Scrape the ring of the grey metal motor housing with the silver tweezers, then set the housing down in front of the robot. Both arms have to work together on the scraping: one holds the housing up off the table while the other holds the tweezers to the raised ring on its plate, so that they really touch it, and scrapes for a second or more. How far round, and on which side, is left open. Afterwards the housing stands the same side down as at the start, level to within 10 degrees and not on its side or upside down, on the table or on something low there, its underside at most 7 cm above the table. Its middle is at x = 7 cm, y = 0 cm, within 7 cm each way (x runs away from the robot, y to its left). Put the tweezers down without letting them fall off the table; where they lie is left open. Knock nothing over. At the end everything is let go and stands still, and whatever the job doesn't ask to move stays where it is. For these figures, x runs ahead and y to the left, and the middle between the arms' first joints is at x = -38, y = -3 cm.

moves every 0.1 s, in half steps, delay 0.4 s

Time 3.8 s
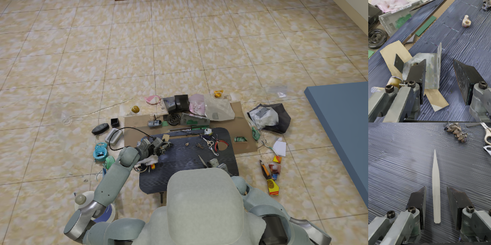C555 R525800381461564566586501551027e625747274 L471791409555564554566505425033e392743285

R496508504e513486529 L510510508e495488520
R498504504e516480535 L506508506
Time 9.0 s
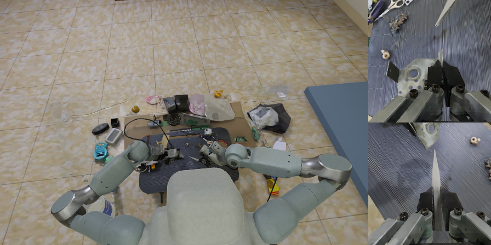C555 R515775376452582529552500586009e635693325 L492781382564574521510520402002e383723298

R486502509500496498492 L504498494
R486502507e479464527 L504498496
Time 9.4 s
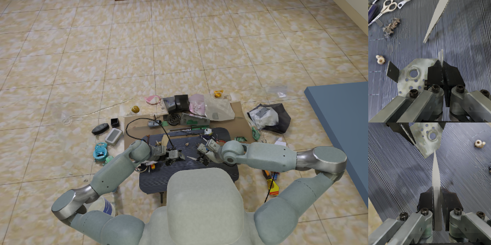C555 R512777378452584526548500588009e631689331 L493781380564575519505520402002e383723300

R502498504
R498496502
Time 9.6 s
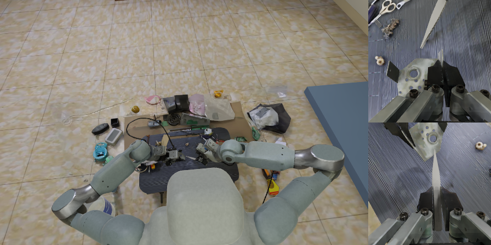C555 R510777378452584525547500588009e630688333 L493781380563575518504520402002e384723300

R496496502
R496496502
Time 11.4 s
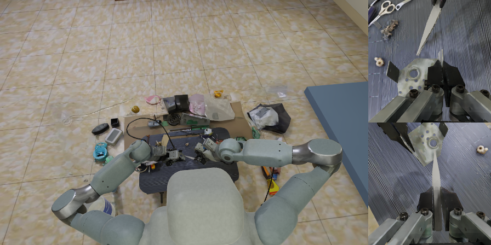C555 R509778379452584525546500589009e627683336 L494781379564575518504520402002e383723300

R490512500e477478519
R490510494e473472521
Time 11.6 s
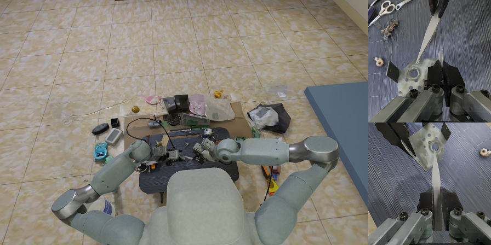C555 R506779380451584525546500589009e624681339 L494781379564575518504520402002e383723300

R496508494
R500506494
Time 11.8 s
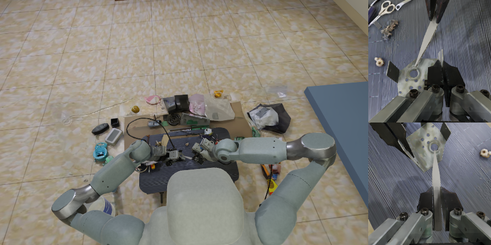C555 R506780381452584525546500589009e622679341 L494781379564575518504520402002e383723300

R506506494 L504498500
R510506496e490474506 L504498500
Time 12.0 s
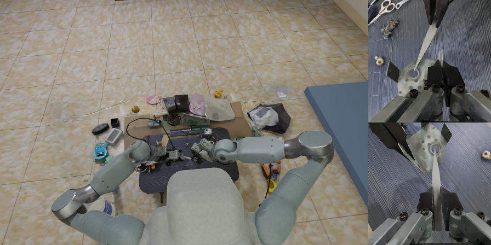C555 R504781381451583525546500589009e620678342 L493781379563575518504520402002e383723300

R510506502e486468505
R512506509
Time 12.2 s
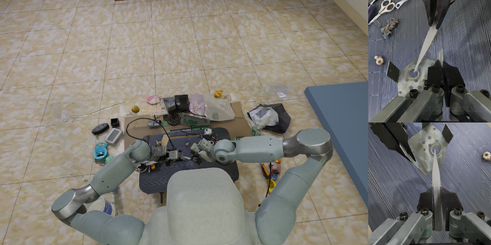C555 R504781381451584526546500589009e619676343 L493781379563575518504520402002e383723300

R509504512
R507502514
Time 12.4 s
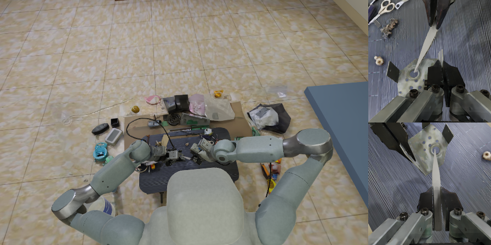C555 R504781381451584525546500589009e619675344 L493781379563575518504520402002e383723300

R508504508e488480505
R506504500e486476505
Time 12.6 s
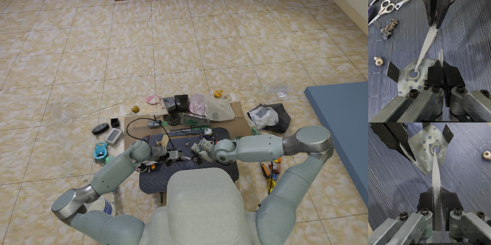C555 R504781381451584525546500589009e618672344 L493781379563575518504520402002e383723300

R508508492
R507510486
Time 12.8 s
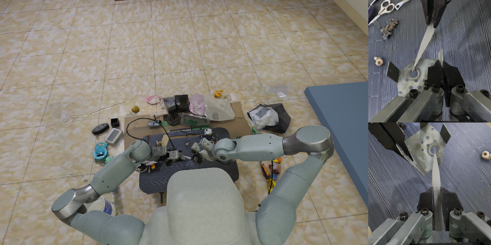C555 R505781382451584525546500589009e617672344 L493781379563575518504520402002e383723300

R501508484
R495506484
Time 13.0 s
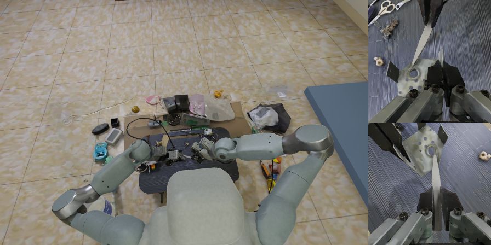C555 R505781382451584525546500589009e617670344 L493781379564575518504520402002e384723300

R495506488e484488509
R494506490e484486509
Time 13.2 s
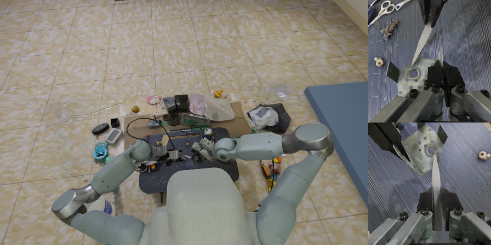C555 R505781382451584526546500589009e616669344 L494781379564575518504520402002e384723300

R504506498
R508506500
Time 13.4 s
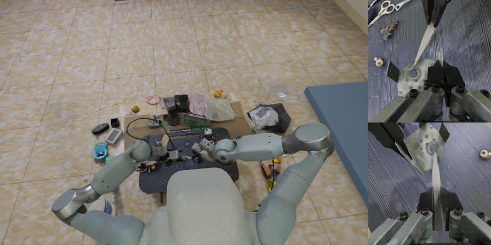C555 R505781381452584526546499589009e616669345 L494781379564575518503520402002e384723300

R510506506
R512504511
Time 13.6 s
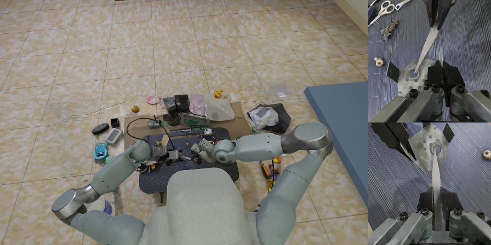C555 R504781380451584525546500589009e615668345 L494781379564575518504520402002e384723300

R510504510
R508504510
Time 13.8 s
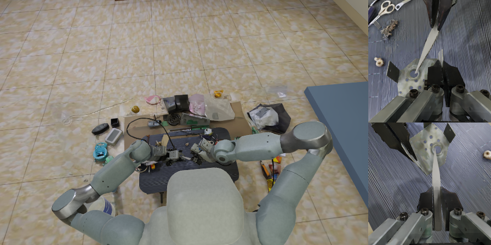C555 R504781380451584525546500589009e614667345 L494781379564575518504520402002e384723300

R504502510
R504502506e490488506
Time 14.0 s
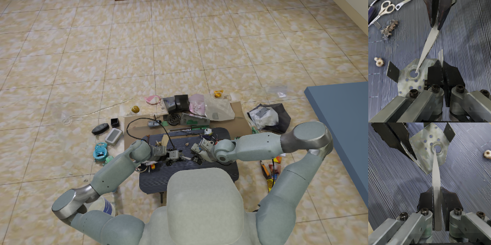C555 R504781380451584525546500589009e614667345 L494781379564575518504520402002e384723300

R506504502e490486504
R504506494
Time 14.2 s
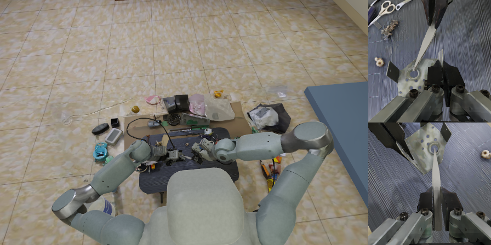C555 R505781381451584525546500589009e614667345 L494781379564575518504520402002e384723300

R503508488
R501508488
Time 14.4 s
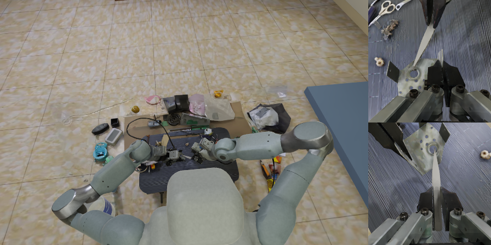C555 R505781382451584525546500589009e614666345 L494781379564575518504520402002e384723300

R500508490
R500508494
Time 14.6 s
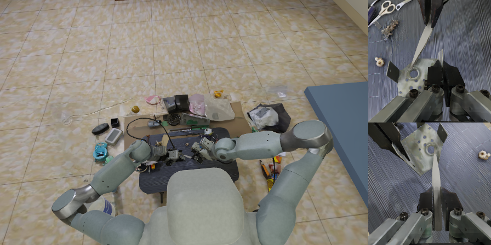C555 R505781382451584525546500589009e613665345 L494781379564575518504520402002e384723300

R502508494
R500500500500500500492
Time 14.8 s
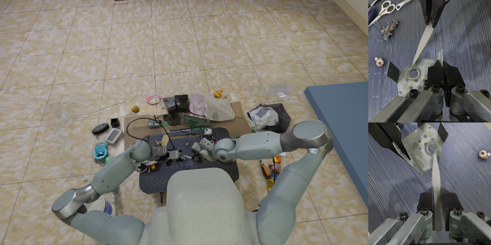C555 R505781382452584526546500589009e613665345 L494781379564575518504520402002e384723300

hold
hold
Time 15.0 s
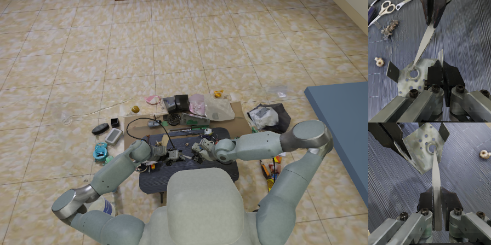C555 R505782382451584526546500589009e613665345 L494781379564575518504520402002e384723300

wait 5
R502502498
R504502496
R506504494
R504504492
R500504492
R496504492
R492504494
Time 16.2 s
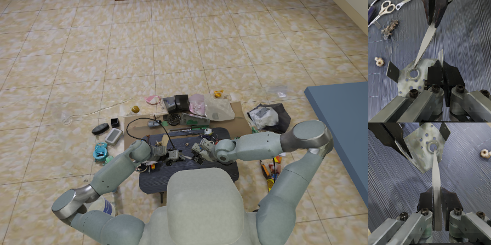C555 R505782381451584526546500589009e613665345 L494781379564575518504520402002e384723300

R492504492
R496504494
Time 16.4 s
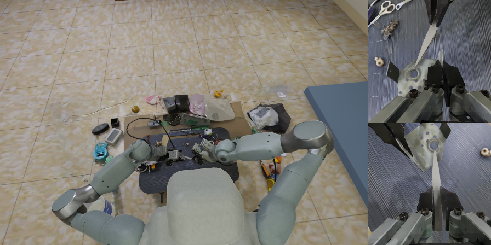C555 R506782381451584526546500589009e614665345 L494781379564575518504520402002e384723300

R500502496
R504504498
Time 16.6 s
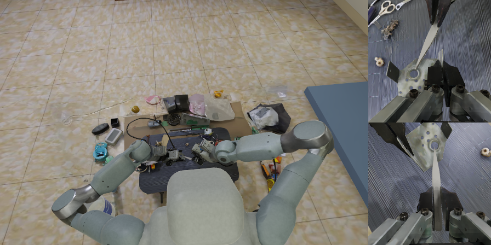C555 R505782380452583526546499589009e614665345 L493781379563575518504520402002e384723300

R506504502
R508502508
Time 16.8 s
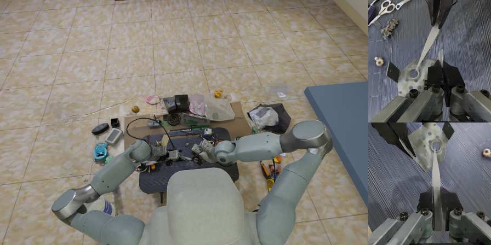C555 R505782380451583526546499589009e613666346 L493781379563575518504520402002e384723300

R507502512
R505502512
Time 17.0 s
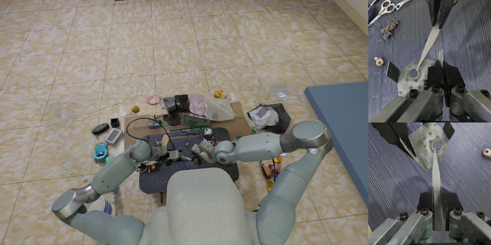C555 R505782380451583526546499589009e613666346 L493781379563575518504520402002e384723300

R504500510
R504502504
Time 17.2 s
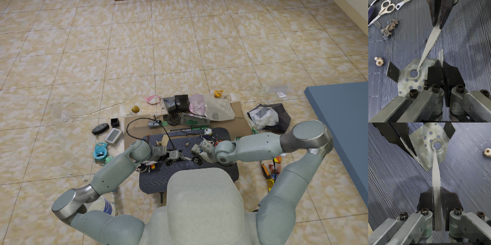C555 R505782380451583525546500589009e613666345 L493781379563575518504520402002e384723300

R504502502
R502504496
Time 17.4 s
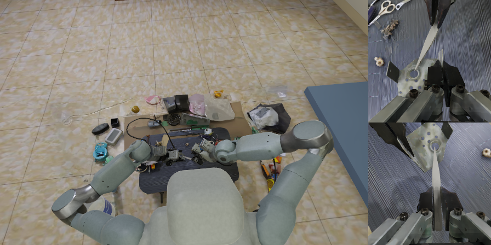C555 R505782381451583525546500589009e614665345 L493781379564575518504520402002e384723300

R502506492
R500506492
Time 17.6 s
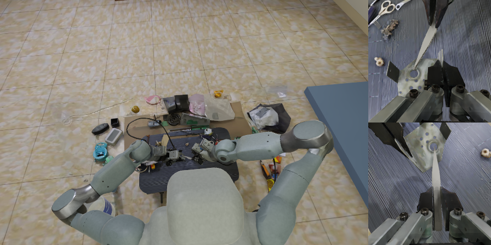C555 R505782381451583525546500589009e614665345 L494781379564575518504520402002e384723300

R500506494
R502504496
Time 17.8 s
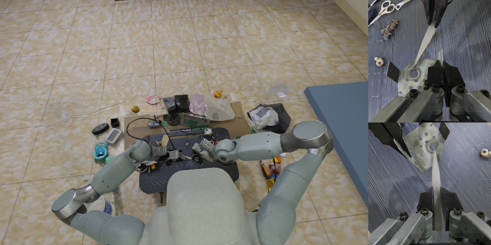C555 R505782381451583526546500589009e614665345 L494781379564575518504520402002e384723300

R502504496
R500500500
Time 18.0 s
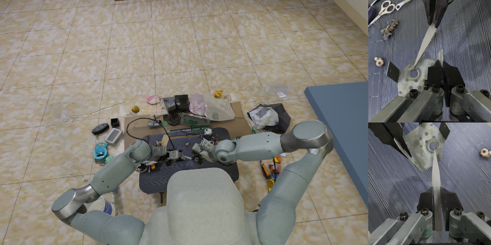C555 R505782381451583526546499589009e614665345 L494781379564575518504520402002e384723300

hold
hold
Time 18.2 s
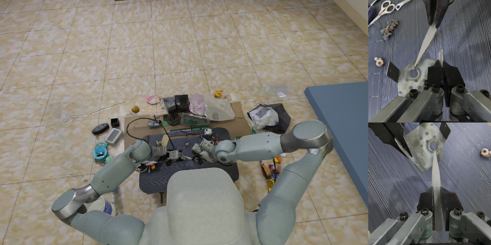C555 R505782381451583526546499589009e614666345 L494781379564575518504520402002e384723300

hold
hold
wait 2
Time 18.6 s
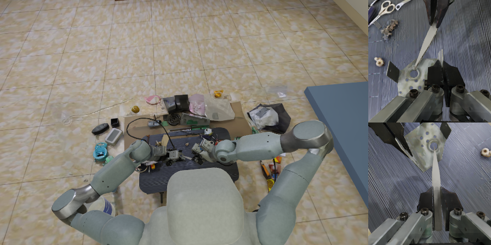C555 R505782381451584526546500589009e614665345 L494781379564575518504520402002e384723300

hold
R508496496
R514492493
R529496487502500504492
R539500486504500506492
R549526488507500514492 L500510498496500494499
R546544496511500521492 L502518498492500490499
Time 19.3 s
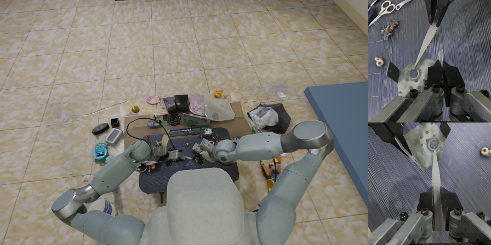C555 R506782381452584526546500589009e615665344 L494781379564575518504520402002e384723300

R538544492501502512492 L496520502492498494499
R532540496501500512492e531542473 L498526502490498490499
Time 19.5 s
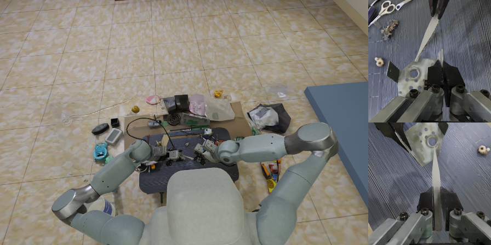C555 R509781380450583527546499589009e618666342 L494781379564575518504520402002e384723300

R526536505509498516492e531546473 L500530500487498483499
R536548502505502514492 L494540500485496483499
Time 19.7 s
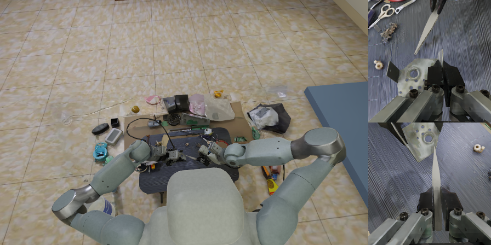C555 R513783380445578530545498589009e623668338 L494781379566573517503519402002e384723300

R520530499502502508492 L494524502490496492499
R516526501502502504492 L494524500492498494499
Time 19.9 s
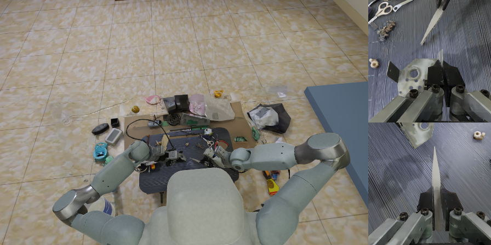C555 R517788379441575530545499589009e627673334 L495783379568571515504517401002e384725299

R510522500504500506492 L500522500492500492499
R514526499502500506492 L496528500490498492499
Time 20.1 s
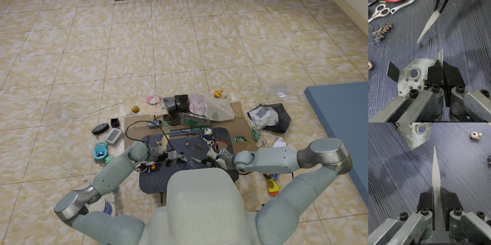C555 R519791380437570533545499589009e630677332 L495786379573567512505512401002e385726299

R514522499 L496522500492498494499
R508514500 L496516500
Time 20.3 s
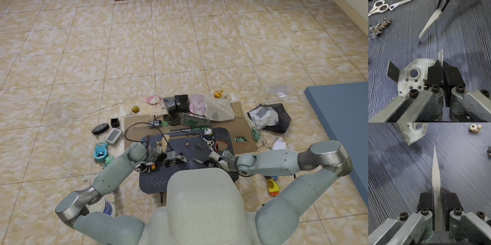C555 R521794380435569533546500589009e631679331 L495788379575565511507509401002e385728298

R502510500502500502492 L496514500
R500512498e502514500 L498516498498500498499
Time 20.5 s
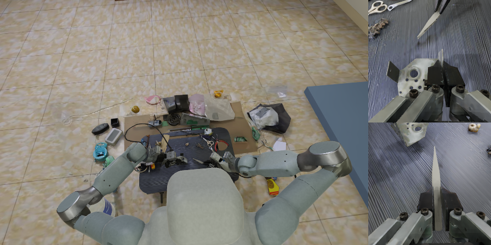C555 R522796380434567534546500589009e631680331 L495789379577563509507506400002e386729298

R502516498 L498520498
R500510500 L498516496
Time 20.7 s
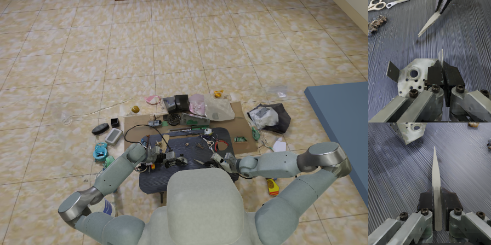C555 R523798380433566534546500589009e631682331 L495791379578562508507504400002e387730298

R498506502 L498514498
R498506500 L498514498
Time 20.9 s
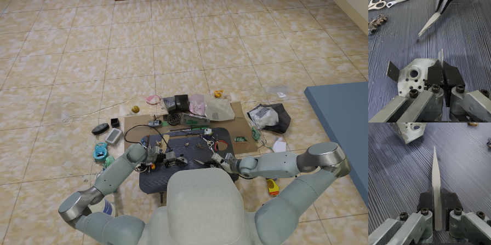C555 R523799380433566534546500589009e631682332 L495792379579561508507504400002e387730298

R498504500 L496512498
L496508498
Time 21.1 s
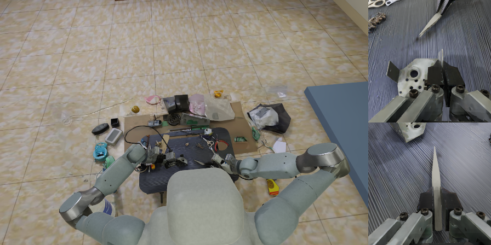C555 R524801380433566534546500589009e631684332 L495793379579561508507503400002e387731298

L498504500
L498504500
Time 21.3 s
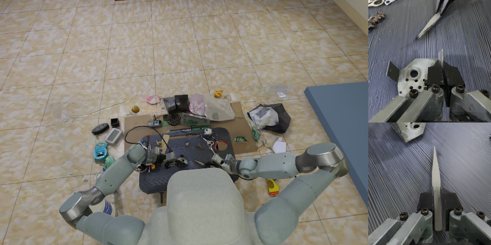C555 R524801380433566534546500589009e630684332 L495794379579561508507503400002e387731298

L496504500
L498504500
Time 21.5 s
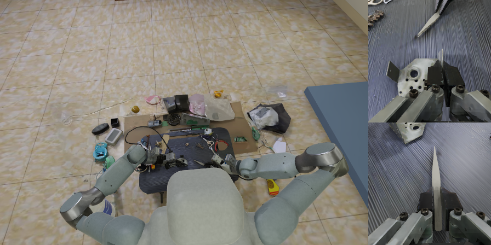C555 R524801380433565535546500589009e630684332 L495794379579561508507503400002e387731298

L498506500
L496506500
L496504500
L496504500
L498504500
L498504500
L496504500
L496504500
L496504500
L496504500
L498504500
L498504500
L498504500
L498504500
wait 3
R500500500500500500524 L500502498500500500531
R500500500500500500524 L500502498500500500531
R500500500500500500520 L500500500500500500525
R500500500500500500506 L500498500500500500508
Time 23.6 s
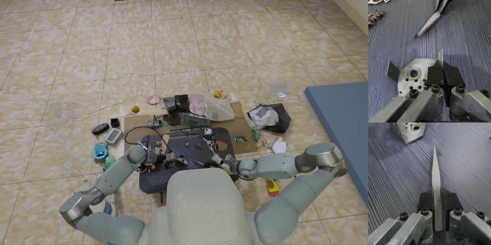C555 R523801380433565535546500589009e630684332 L495795379579561508507503400002e387731298

hold
hold
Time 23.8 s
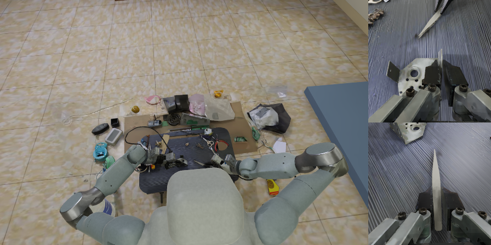C555 R523802380433565535546500589019e630684332 L495795379579561508507503400015e387731298

hold
hold
